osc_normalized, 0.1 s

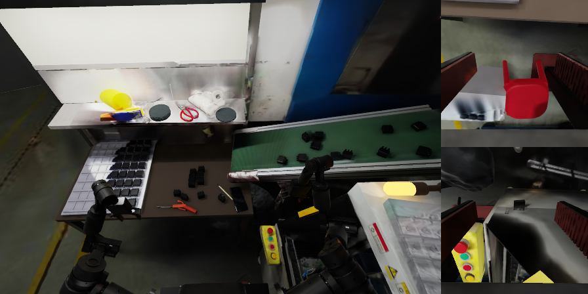R 438 -432 106, 0 0 -100, 2 -100 0, 86. L 373 462 110, -1 -2 -100, 3 -100 2, 86. Camera -59 -26 1216, 64 -1 -77, -3 -100 -1

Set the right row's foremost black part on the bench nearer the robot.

[0.004, 0.001, 0.000, 0.001, -0.003, -0.001, -1.00, 0.022, -0.054, -0.007, 0.001, -0.011, 0.015, -0.53]
